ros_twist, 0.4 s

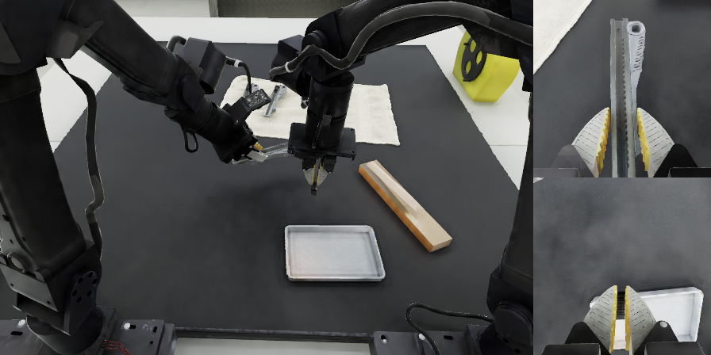R 268 -45 82, 2 2 -100, -9 -100 -3, 5. L 341 57 78, 30 -60 -74, -90 -43 -2, 22. Camera -185 19 509, 73 3 -69, 4 -100 0

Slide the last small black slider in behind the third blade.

right_twist: {linear: {x: 0.216, y: -0.054, z: 0.034}, angular: {x: -0.02, y: 0.00, z: -1.30}}
right_gripper: {position: 0.000}
left_twist: {linear: {x: 0.000, y: 0.000, z: 0.000}, angular: {x: 0.00, y: 0.00, z: 0.00}}
left_gripper: {position: 0.000}
